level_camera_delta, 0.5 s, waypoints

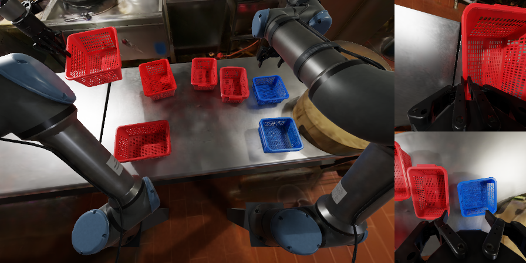R 349 561 624, 0 100 -1, 100 0 -3, 88. L -595 468 610, 20 98 7, 93 -22 30, 11. Camera 768, -1 90 43, 100 1 0

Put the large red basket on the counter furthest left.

R500500500 L496649505500500500489
